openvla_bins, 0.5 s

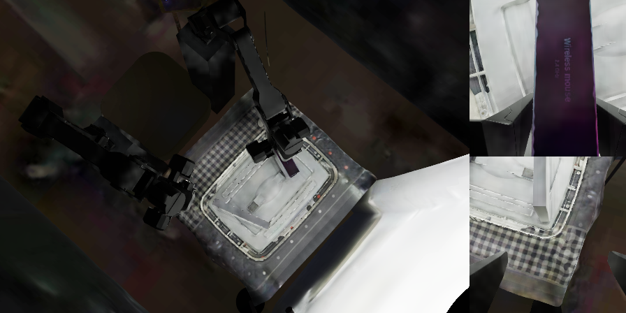R -137 107 1046, 39 28 88, -41 91 -10, 86. L 138 -15 1212, 19 48 85, -88 48 -7, 40. Camera 1249, 0 -13 -99

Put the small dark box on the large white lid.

128 128 128 128 128 128 254 119 108 104 128 128 129 254
